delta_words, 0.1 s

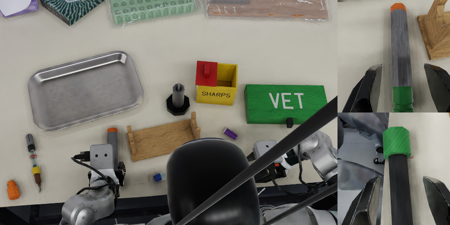R 197 852 312, -69 72 -9, -14 -1 99, 47. L -143 856 327, -1 69 73, 100 -4 5, 47. Camera 908, 0 87 48, 100 0 0

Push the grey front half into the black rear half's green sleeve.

R left 2 down 6 ccw 2 tipright 1 close 1 L down 9 away 4 ccw 2 tipleft 1 close 1
